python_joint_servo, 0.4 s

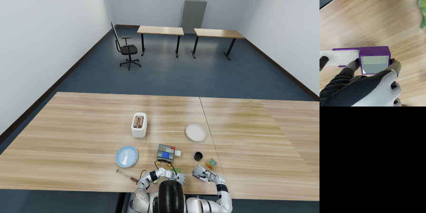R joints -6 -75 15 14 -82 -50 -35, 230 -262 68, 16 -9 -98, 42 91 -1, 52, tips 11 66 137, 12 135 135, -5 80 89, -20 82 88, -33 86 82. L joints -40 7 -50 0 57 -41 -45, 156 -104 76, 0 6 -100, -11 -99 -6, 50, tips -8 68 135, -10 134 132, 7 81 87, 20 83 85, 34 87 79. Camera -50 65 1147, 68 1 -74, 6 -100 3
right.servo_j([-0.098, -1.310, 0.266, 0.236, -1.435, -0.868, -0.603])
right.gripper.move(0.052)
right.move_thumb(0.011, 0.066, 0.137)
right.move_index(0.012, 0.135, 0.135)
right.move_middle(-0.005, 0.080, 0.089)
right.move_ring(-0.020, 0.082, 0.088)
right.move_little(-0.033, 0.086, 0.082)
left.servo_j([-0.699, 0.116, -0.874, 0.007, 0.997, -0.712, -0.791])
left.gripper.move(0.050)
left.move_thumb(-0.008, 0.068, 0.135)
left.move_index(-0.010, 0.134, 0.132)
left.move_middle(0.007, 0.081, 0.087)
left.move_ring(0.020, 0.083, 0.085)
left.move_little(0.034, 0.087, 0.079)

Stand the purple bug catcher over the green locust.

right.gripper.move(0.035)
right.move_index(0.012, 0.134, 0.135)
left.servo_j([-0.677, 0.132, -0.911, 0.056, 1.068, -0.739, -0.690])
left.gripper.move(0.066)
left.move_thumb(-0.009, 0.064, 0.136)
left.move_index(-0.012, 0.140, 0.131)
